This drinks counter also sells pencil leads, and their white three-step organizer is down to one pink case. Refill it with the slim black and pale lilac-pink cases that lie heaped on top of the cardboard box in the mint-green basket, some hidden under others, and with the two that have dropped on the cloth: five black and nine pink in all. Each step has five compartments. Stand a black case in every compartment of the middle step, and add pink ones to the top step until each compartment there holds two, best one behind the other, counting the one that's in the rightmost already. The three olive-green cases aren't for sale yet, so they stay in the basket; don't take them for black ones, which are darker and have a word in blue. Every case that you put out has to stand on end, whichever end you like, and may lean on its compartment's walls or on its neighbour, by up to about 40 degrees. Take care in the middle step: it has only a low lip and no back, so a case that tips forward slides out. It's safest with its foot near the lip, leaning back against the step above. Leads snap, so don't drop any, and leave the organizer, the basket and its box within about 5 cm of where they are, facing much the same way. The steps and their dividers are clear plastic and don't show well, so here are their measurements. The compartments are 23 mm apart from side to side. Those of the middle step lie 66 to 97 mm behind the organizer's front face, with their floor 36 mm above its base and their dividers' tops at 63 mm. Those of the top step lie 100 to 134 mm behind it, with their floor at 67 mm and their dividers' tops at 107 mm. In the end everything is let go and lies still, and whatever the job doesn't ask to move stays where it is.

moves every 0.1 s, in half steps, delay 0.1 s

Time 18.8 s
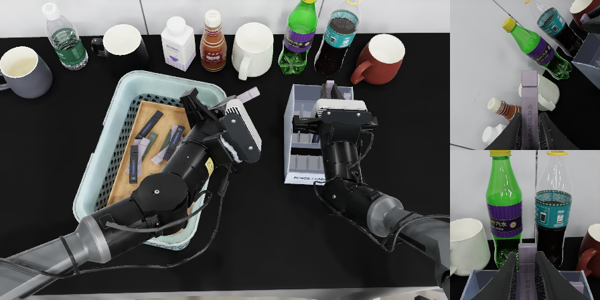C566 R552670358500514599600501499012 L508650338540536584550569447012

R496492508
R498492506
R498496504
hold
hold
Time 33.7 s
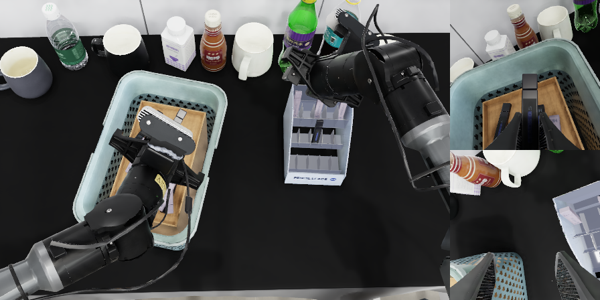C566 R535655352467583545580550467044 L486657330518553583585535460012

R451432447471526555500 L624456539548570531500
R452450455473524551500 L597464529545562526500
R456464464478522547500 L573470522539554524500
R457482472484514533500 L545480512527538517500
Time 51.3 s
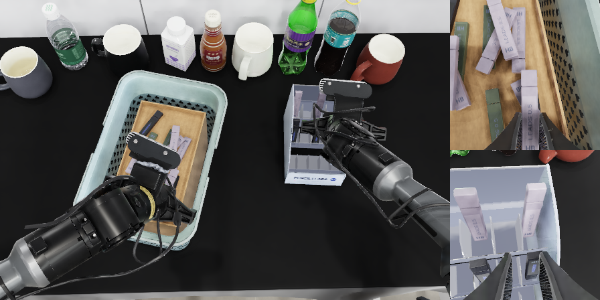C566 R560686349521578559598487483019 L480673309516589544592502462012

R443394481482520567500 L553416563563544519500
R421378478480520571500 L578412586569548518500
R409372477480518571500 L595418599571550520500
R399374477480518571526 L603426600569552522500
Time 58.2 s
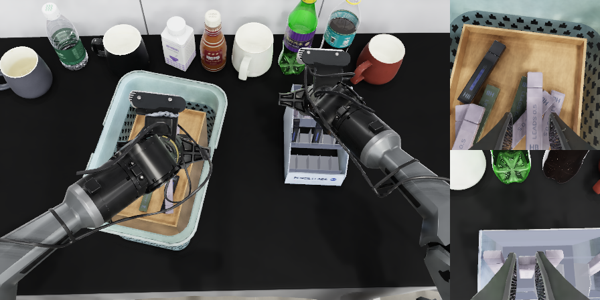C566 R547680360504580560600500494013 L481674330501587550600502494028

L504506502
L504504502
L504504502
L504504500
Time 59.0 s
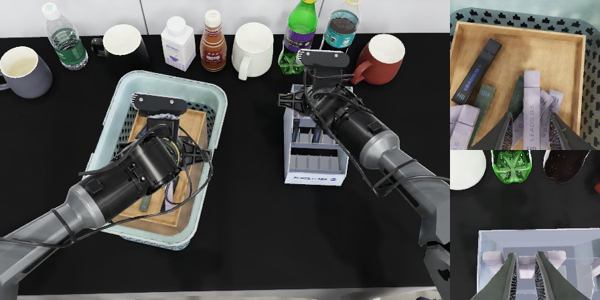C566 R546681360503580560600500494013 L481675330502587550600502493028

hold
R500500500502500500514 L500498500
R500498500502500500507 L500496500
L500496500500500500480
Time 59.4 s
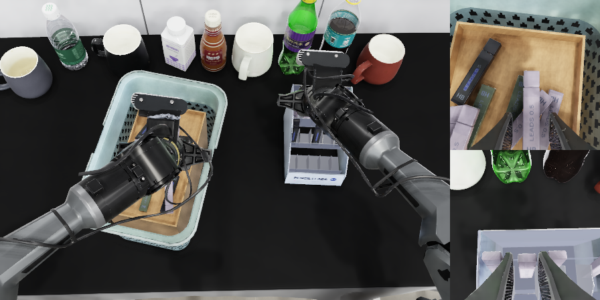C566 R547681360504580560600500494020 L481675330502587550600502493028

R500496500 L500496500500500500480
R500490500 L500496500500500500491
R500482502
R498468502498502506500 L500486500
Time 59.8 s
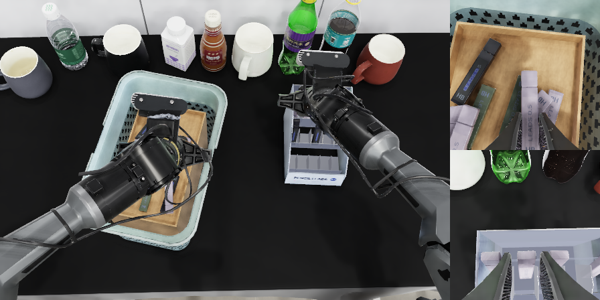C566 R547681360504580560600500494020 L481675330502587550600502493012

R498456502495506512500 L500474500
R493442490489512527500 L504460502514514507505
R491436480484516537500 L506454502525528513500
R482420465479520549500 L522442505539542520500
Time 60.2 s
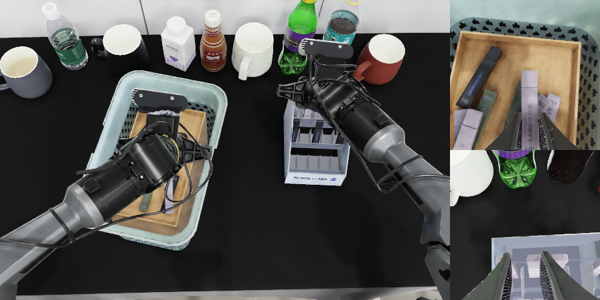C566 R545675360499582558599508491020 L481672331502585552599504490012

R470410456477522553500 L538436508549554525500
R461402450477522555525 L556434511555558525500
R453400445475522555525 L565436513557560527500
R447404443475524557514 L575438514557562527500
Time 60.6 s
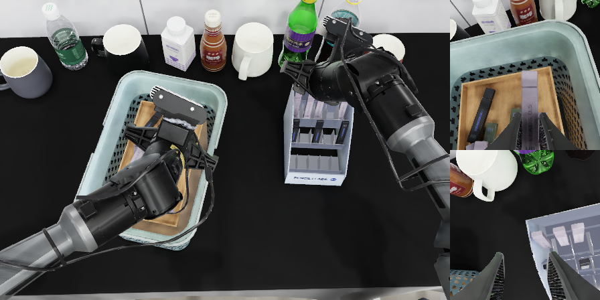C566 R540661355482585550591533476037 L487663333509570571591522466012

R445408443475524557500 L581442514555562527500
R443422445475522557500 L581446514555560525500
R443432447475522557500 L579452512553560525500
R446452455477520555500 L568466510547552522500
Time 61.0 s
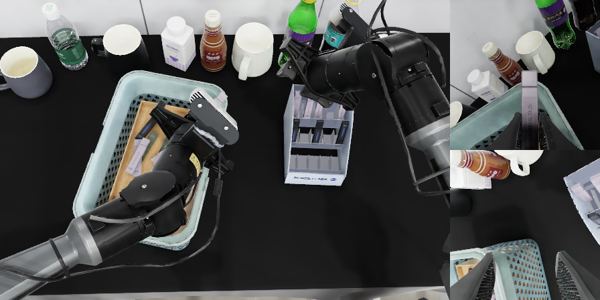C566 R531648348463583543573554458045 L499654336526549583572548449012

R452466463479520551500 L556478505539546522500
R453484472486514537500 L538490504527532515500
R455498480493508524500 L522496503517522511500
R459504484497504512500 L512502503508510504500
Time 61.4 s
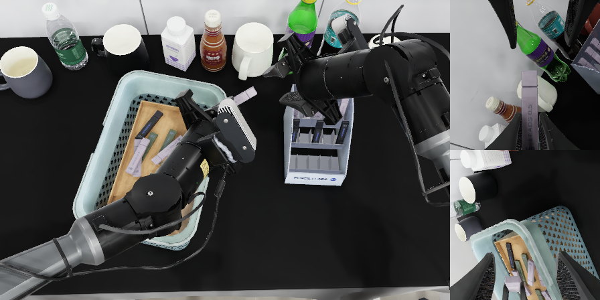C566 R524645343449577539554564445045 L508649337543535584552566446012

R459506482500500508500 L506506500
R467502486 L502506500
R477500489 L500508500
R488496493 L500508500
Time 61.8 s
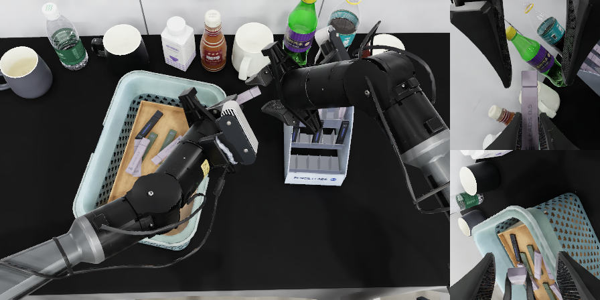C566 R518647340447575538551565443045 L509649337545533583549569447012

R494496496 L500506500
R498494498
R498494498
R500494496
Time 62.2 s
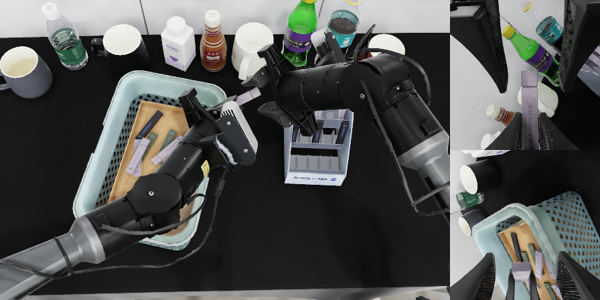C566 R516647340446575539550565443045 L509649337545533583549568446012

R498494496
R500494496
R500494498
hold
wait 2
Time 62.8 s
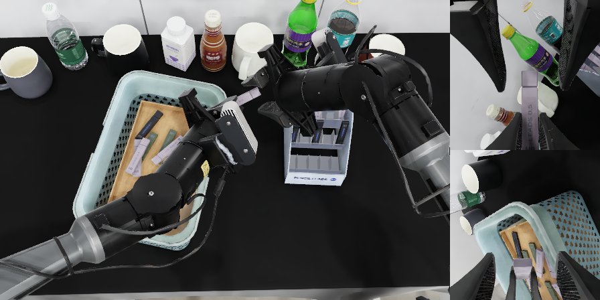C566 R516647340446575539550566444045 L509649337545534583549568446012

R500500500500500500464
R500500500500500500464
R500500500500500500478
hold
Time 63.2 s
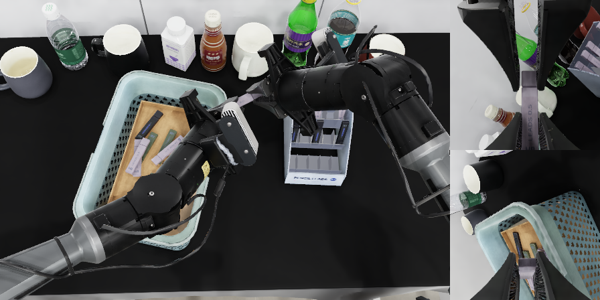C566 R516646340446574540550566444013 L509650337545534583549568445012

hold
hold
R500502498500500500506 L500498500500500500524
L500498498500500500524
R508498502502498494500 L492500494496496498515
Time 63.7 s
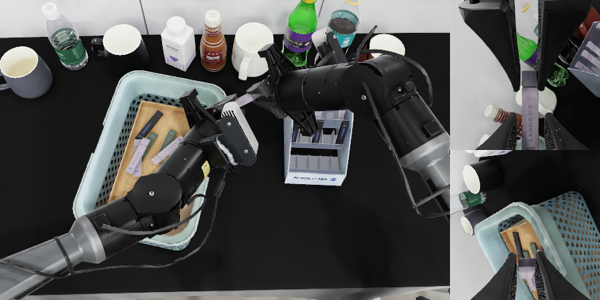C566 R516646340446574540550566444013 L509650337545534583549568445028

R516494507505496488500 L485500489490492497500
R543494516512488471500 L455504474474482493500
R567500528516482457500 L430504456463472488500
R602522545521476441500 L395508438449464485500
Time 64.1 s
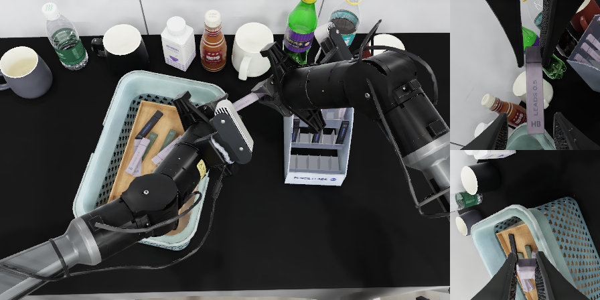C566 R519645340450577540558564449013 L505651336541539582554562443036

R627540559524472431500 L370520427439458483500
R637560567526470427500 L356534424435458483500
R639570569528468425500 L350544426433456482500
R623580566526468425500 L363552435433456482500
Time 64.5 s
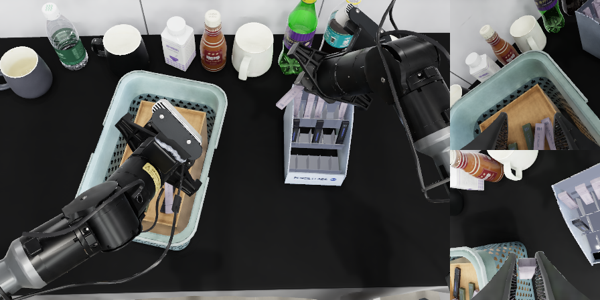C566 R539650348473585546584544468013 L484653325527562574574537443036

R609580566528468427500 L379560442433458482500
R575566554525472435500 L416560456439464483500
R548556545523476445500 L448556469449470485500
R524542533516484465500 L477542481462480490500
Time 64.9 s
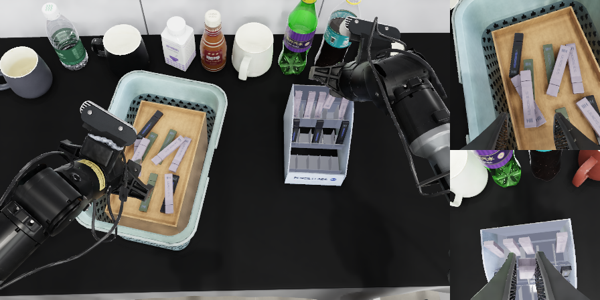C566 R556662356497584554599512488013 L464662318517583554589510457036

R509534526511490481500 L492532492474486493500
R501522518504496492500 L502516496486494495500
R497514512 L504504500494498498500
R498510508 L504498500
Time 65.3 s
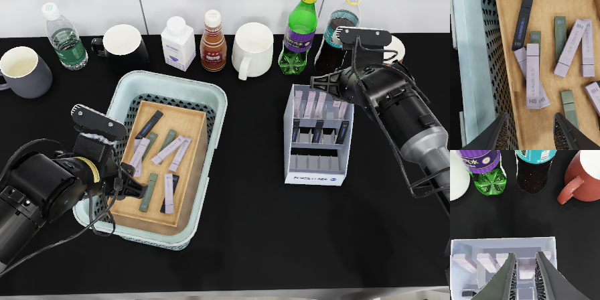C566 R558667359503581559600500494013 L462667316516589543593501463036

R498508508 L504496500
R498508508 L504498500
R498508506 L504498500
R498506506
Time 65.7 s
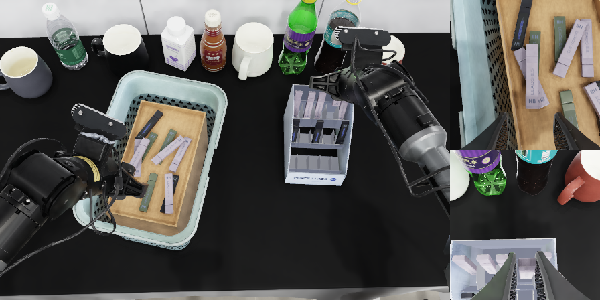C566 R558667359503581559600500494013 L462667316516589543593501464036

R498502504
hold
hold
hold
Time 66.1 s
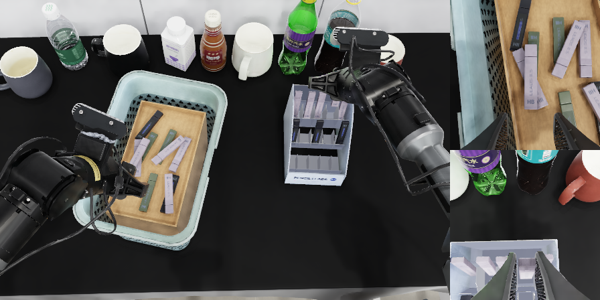C566 R558668360504581558600500494013 L462667316516589543593501464036

hold
R500510502 L503504510498500500492
R502520502 L507508518498500502492
R502532500 L514518535494500504495
R502540498 L520526547492500504500
R502548498 L514530539494500502500
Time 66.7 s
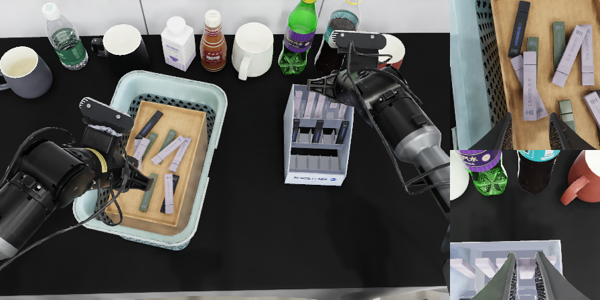C566 R558670360503581559600500494013 L464668319515590541593501463028

R502556498 L507532522
R502552498 L503526510
R502544498 L502524506
R502526500 L500518502
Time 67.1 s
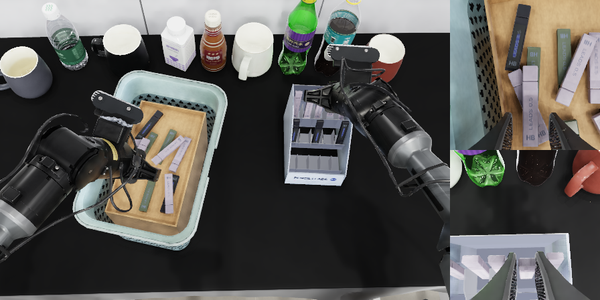C566 R558679360503581559600500494013 L465673323514591538593501463028

R504512500 L500512502
R504506498 L500508502
R504504498 L500506502
R504504496 L500506502
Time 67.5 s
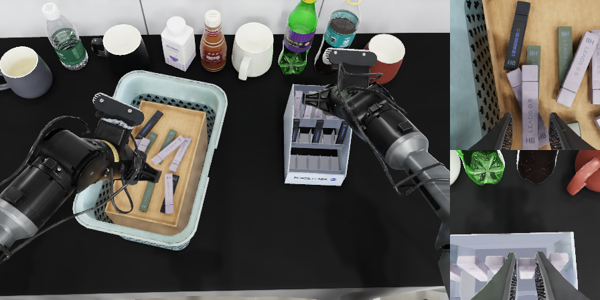C566 R558681360503580559600500494013 L465674323514591538593501463028

R504504496 L500506502
R502504498 L500504502
hold
hold
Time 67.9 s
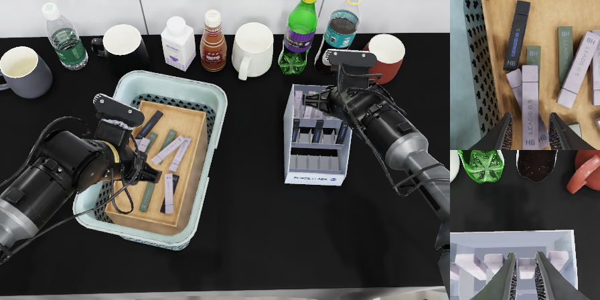C566 R558681360503581559600500494013 L465675323515591538593501463028

hold
R500500498500500500514 L500500500498500502480
R500498500500500500507 L500500500498500502480
L500500500500500502491
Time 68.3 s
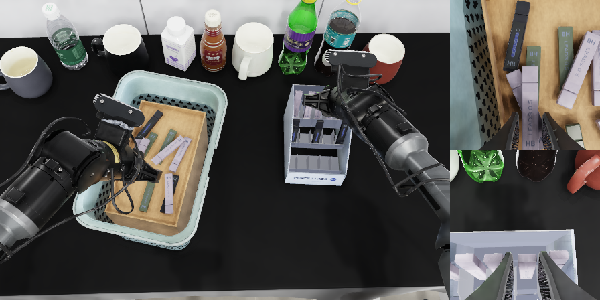C566 R558681360503581559600500494018 L465675323515591538593501463017

R500496500
R500484502 L498486500
R500474504 L498472500
R496456500495506514500 L508456502516510505505
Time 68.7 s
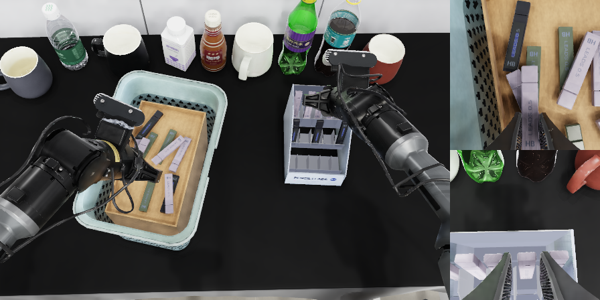C566 R558681360503581559600500494020 L465674323514591538593501463012

R490446491491510526500 L520446507533524512500
R471424474482518545500 L555432517551536517500
R452404459477524559500 L587420529565544517500
R429390448475526565500 L620418538571548518500
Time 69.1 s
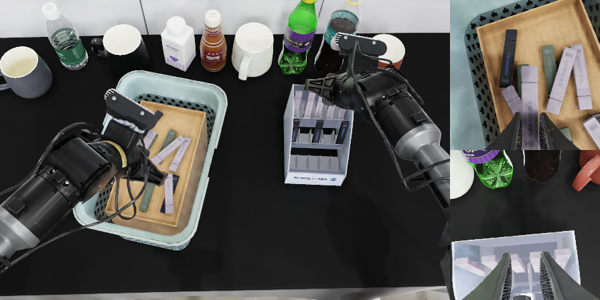C566 R556674360497583556599511489020 L469669324513587547588511454012

R415386441475526565500 L640416547573548516500
R403390437473526565525 L648426548571548516500
R395394432473526565525 L646434546571548518500
R393410434470526567514 L618444534561544515500
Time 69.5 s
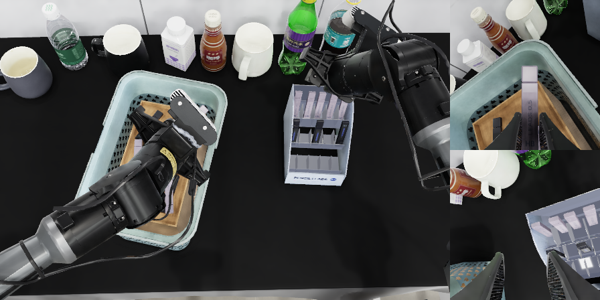C566 R544656353477585547586540470031 L489658331521566572570541442012

R395422438470526569500 L595452527553540513500
R410452451475522559500 L561462515540528506500
R426474460479518551500 L540470506528520503500
R437494471488512531500 L522484497514512501500
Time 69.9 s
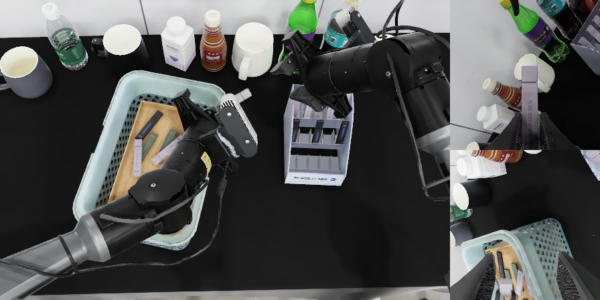C566 R528645345455579541562561450045 L505652337533545583552564444012

R443506477495506518500 L512494495506508500500
R453508482500502508500 L508498494
R467504484 L506500494
R482500491 L506500494
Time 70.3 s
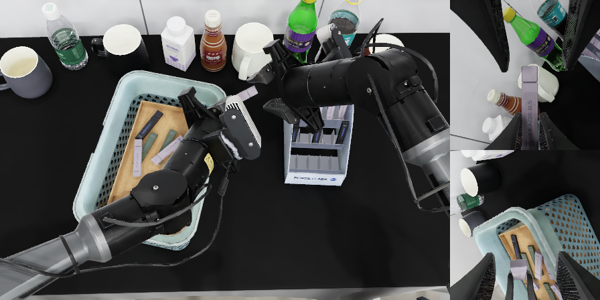C566 R518646340447575539551565443045 L507650338536540584550568446012

R492494496 L504500494
R498492496 L504498496
R500492496 L504498496
R498492496 L502498496
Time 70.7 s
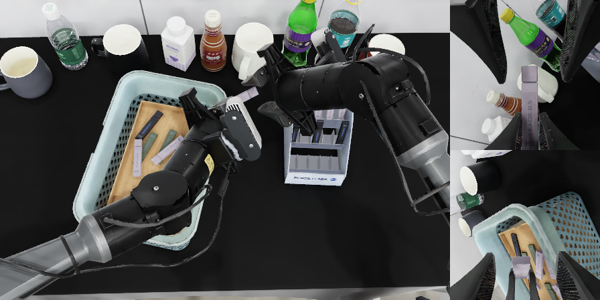C566 R516647340447575539550565443045 L507650337537540584549568446012

R498492498 L502498498
R498494498
R500496498
hold
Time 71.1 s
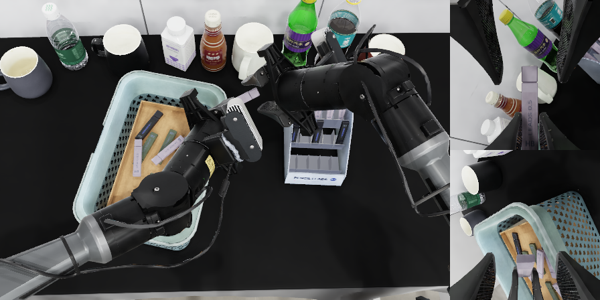C566 R516646340447575539550566444045 L508650337537540584549568445012

hold
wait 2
R498504502
R498506504
R498506504
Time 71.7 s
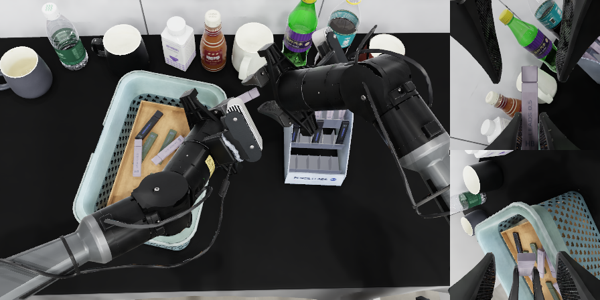C566 R516646340446574540550566444045 L508650337537540584549568445012

R498504502
R500504502
R500504502
R498504502
R500504502
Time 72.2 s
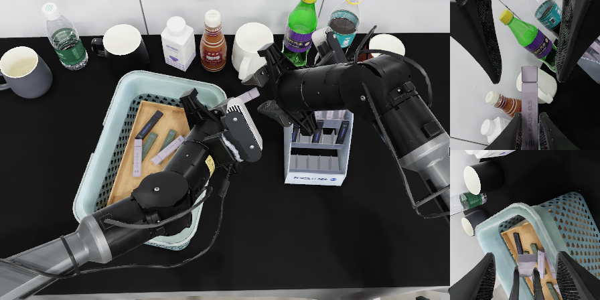C566 R516646340446574540550566444045 L508650337537540584549568445012

R500504502
hold
hold
hold
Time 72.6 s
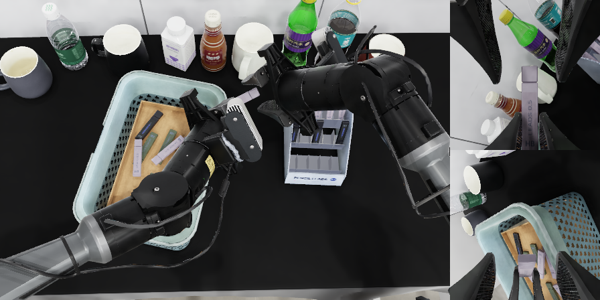C566 R516646340446574540550566444045 L508650337537540584549568445012

hold
hold
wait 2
R500500498498500500464
R500500500498500500464
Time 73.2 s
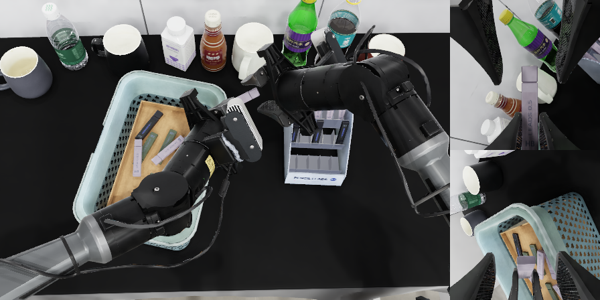C566 R516647340447575540550566444045 L508650337537540584549568445012

R500500500498500500478
hold
hold
hold
R500500498500500500506 L498498500500500500524
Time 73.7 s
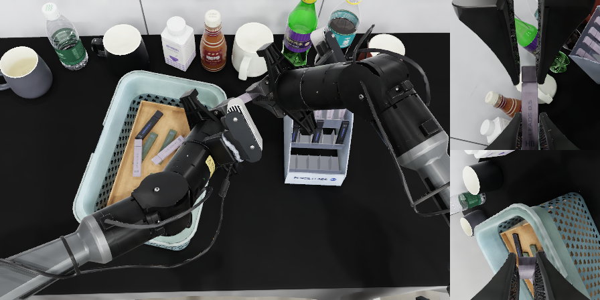C566 R516647340447575540550566444013 L508651337537540584549568445012

L498498498502500500524
R508498500502496494500 L492498494496498500515
R516496503505494488500 L487500489490496497500
R543496514512488469500 L465506476476494497500
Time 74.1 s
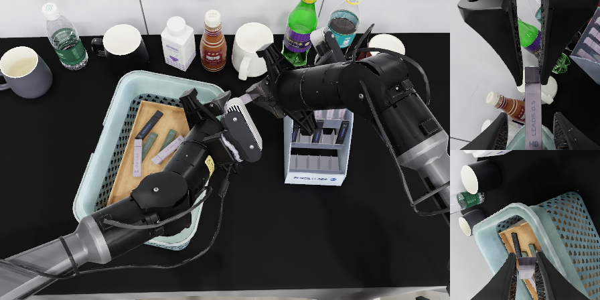C566 R516647340447575539552565444013 L507650337538540583549568445036

R571496526516484453500 L446510465466490494500
R610514540523478435500 L412520457452486492500
R636530547526474425500 L386530452442484491500
R649550552528472419500 L372548451434482491500
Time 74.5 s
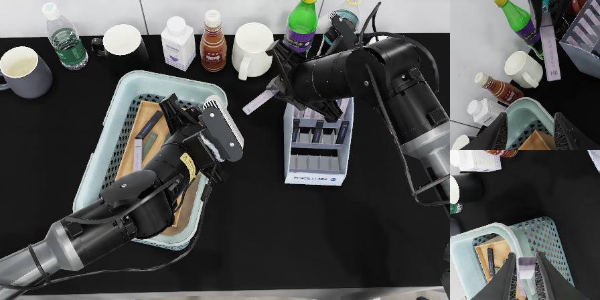C566 R527647343462583541572554456013 L499649331537553577555554437036

R649560554528470417500 L372564449430486490500
R638568551528470419500 L390578456430486490500
R624562551532470422500 L408582461432488490500
R590546543532472432500 L443576471440492491500
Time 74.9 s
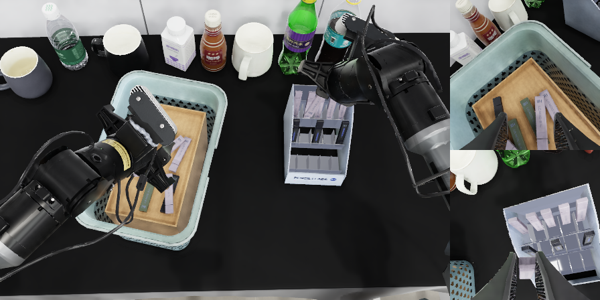C566 R547658350490589545593524473013 L480655326534572560565529429036

R564532535529474439500 L467568478448494491500
R537518526522482461500 L487556485462496494500
R521512521517488479500 L496544492472496497500
R509502513512494493500 L500528496484498497500
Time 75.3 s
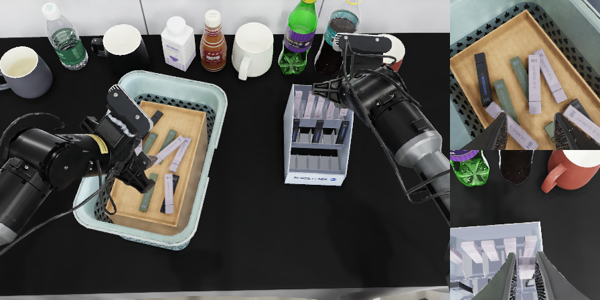C566 R561668356513582556599492488013 L472665323535585540569505428036

R504494508508498498500 L500518496490498499500
R502490506506500500500 L500512496492500500500
R500488504506500500500 L500512496492500500500
R500488504506498500500 L500512496494500500500
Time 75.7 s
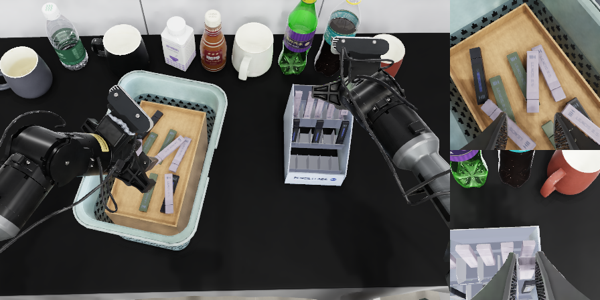C566 R561669356514581558599490490013 L472667323535586537570502429036

R500488504506498500500 L500512498
R502490504 L500510498
R500492502 L500508498
R500496500 L500506498
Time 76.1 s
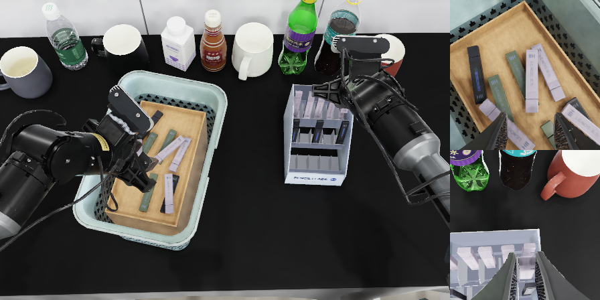C566 R561668357513580559599491490013 L472667322536586536570501429036

L500504498
hold
hold
hold
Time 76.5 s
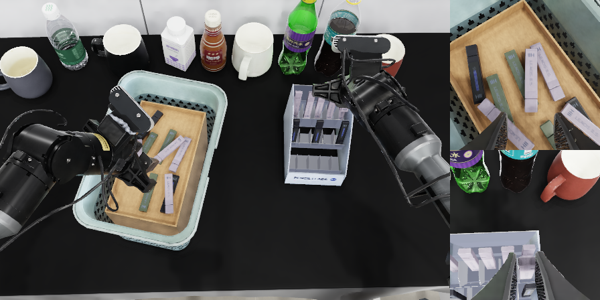C566 R561667357513579560599491491013 L472668322536587535570500429036

hold
R506510500502502500500 L508506506498500502491
R512518503506502500500 L515510515498500502491
R510528503 L532516532496500504495
R508532502 L548516547496500506500
R504540502 L538522538
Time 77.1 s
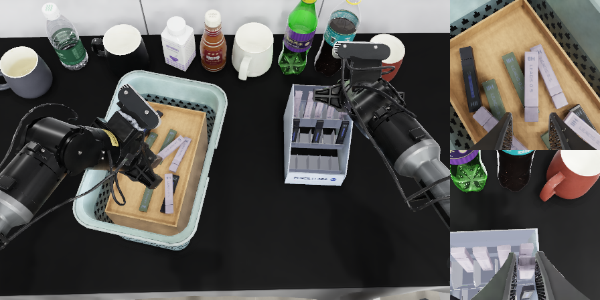C566 R562671357513578561599491490013 L475671325534588532570499429028

R502550502 L523528523
R502548502 L509522513
R502544502 L507516510
R502532502 L506510506
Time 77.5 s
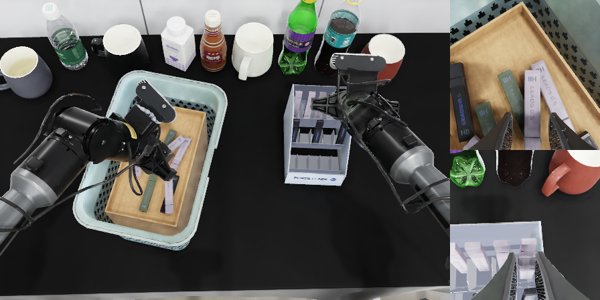C566 R562677356513577563599491490013 L478676328532590530570499429028

R502520502 L506502506
R502512502 L506498504
R502510502 L506496504
R502512502 L506496504
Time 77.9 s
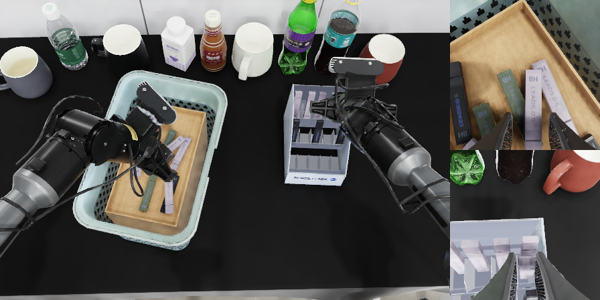C566 R562679356513577563599492490012 L478677328532590530570499429028

R502510502 L504496504
R502504502 L504498504
hold
hold
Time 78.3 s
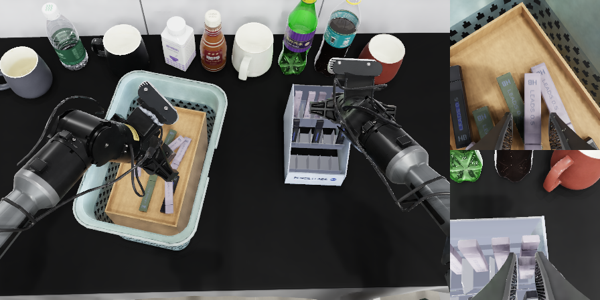C566 R562680356513577562599491490012 L479677329533589531570500429028

hold
hold
hold
R500498500500500500514 L500500500500500502480
R500498500500500500506 L500500500500500502480
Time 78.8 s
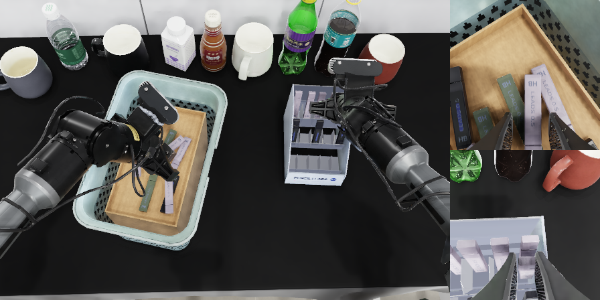C566 R562680356514577562599491489012 L479677329532589532570500429028

L500500500498500500491
R500498500
R500482502 L498484500500500500500
R498470504 L500470500
